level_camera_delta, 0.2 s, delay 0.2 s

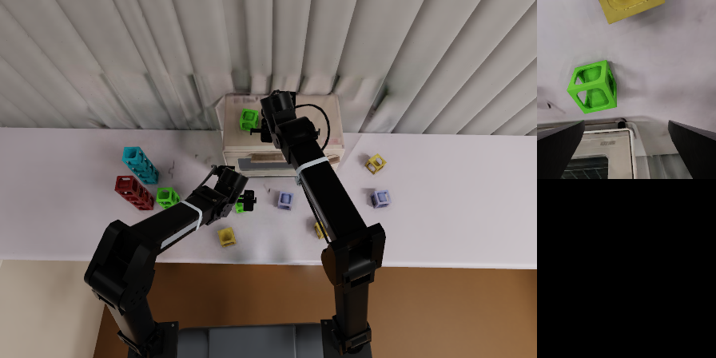R 44 696 458, 3 79 61, -100 0 5, 45. L -122 869 325, -4 90 43, -100 -6 3, 84. Camera 960, 0 91 41, 100 0 0

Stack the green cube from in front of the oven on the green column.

R500500500500500500480 L509501509507480496501
